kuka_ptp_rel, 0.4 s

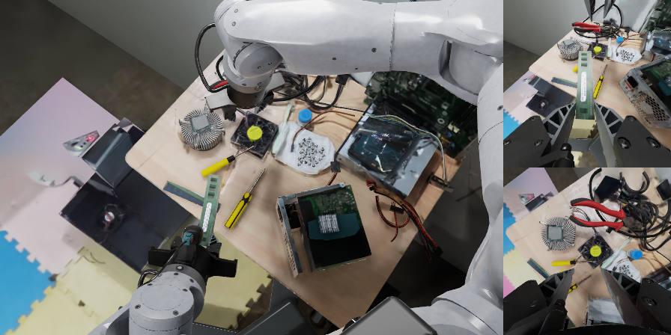R joints -18 -44 -3 -86 156 33 -68, 441 -193 144, 3 1 -100, -21 -98 -2, 41. L joints 53 -38 -1 -127 -72 29 43, 283 2 127, 46 -43 -78, -68 -73 1, 26. Camera 113 16 900, 29 -20 -94, -57 -82 0

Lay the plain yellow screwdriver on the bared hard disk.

R: PTP_REL {A1 -0.59, A2 -3.16, A3 -1.08, A4 0.53, A5 -19.21, A6 20.42, A7 14.96}
R: GRIP(42.2)
L: PTP_REL {A1 -0.12, A2 5.71, A3 0.76, A4 -0.56, A5 2.76, A6 -2.37, A7 -5.18}
L: GRIP(0.0)
